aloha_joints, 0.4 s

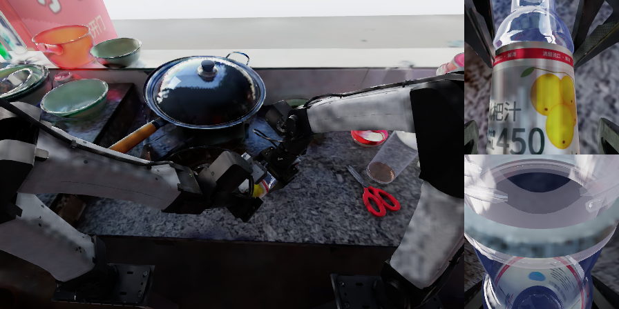R joints 33 108 69 -44 -25 77, 265 -59 53, -13 42 -90, -69 -69 -22, 64. L joints -60 93 41 2 -11 -8, 220 -12 59, 48 -46 -75, -73 -68 -4, 85. Camera -79 0 566, 65 5 -75, 5 -100 -3
[-1.050, 1.626, 0.723, 0.041, -0.186, -0.148, 0.86, 0.569, 1.884, 1.206, -0.768, -0.434, 1.339, 0.65]

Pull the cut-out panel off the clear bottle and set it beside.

[-1.045, 1.628, 0.722, 0.041, -0.179, -0.148, 0.71, 0.569, 1.884, 1.206, -0.768, -0.434, 1.339, 0.58]
